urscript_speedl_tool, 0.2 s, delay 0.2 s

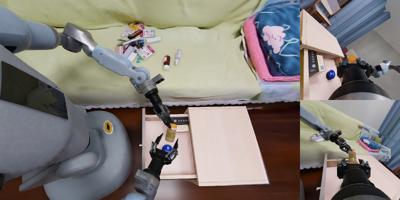R 84 630 98, 46 37 81, 88 -32 -35, 70. L 93 612 139, 48 8 -87, -44 -84 -32, 40. Camera 1082, -1 91 41, 100 1 0

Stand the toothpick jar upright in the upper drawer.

speedl(in_tool([0.000, 0.004, -0.080, 0.00, 0.00, 0.00]), a=5) # right
rq_move(81) # right
speedl(in_tool([-0.008, 0.019, 0.030, 0.20, -0.17, 0.26]), a=5) # left
rq_move(255) # left
